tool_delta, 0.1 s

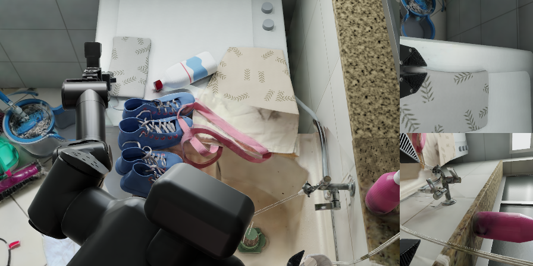R 291 1146 266, 42 28 86, 90 -3 -43, 103. L -319 1412 945, -1 75 67, 100 1 0, 9. Camera 1446, 0 89 46, 100 0 0

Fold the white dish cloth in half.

L524507477505500506491
